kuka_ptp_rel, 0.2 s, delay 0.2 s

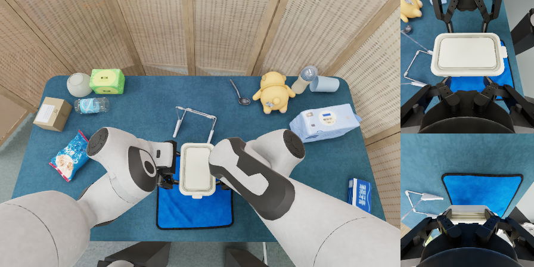R joints 2 3 21 -148 51 148 17, 400 -34 108, -4 44 -90, -100 -10 0, 85. L joints -21 -4 6 -157 -57 151 75, 386 103 111, 5 -44 -89, -99 -10 -1, 85. Camera 246 8 849, 35 4 -94, 12 -99 0

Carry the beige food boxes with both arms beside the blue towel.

R: PTP_REL {A1 -2.21, A2 -0.41, A3 -2.30, A4 -0.58, A5 -1.03, A6 -1.93, A7 -3.63}
L: PTP_REL {A1 -2.20, A2 1.97, A3 -2.47, A4 1.79, A5 -2.80, A6 2.37, A7 -1.83}
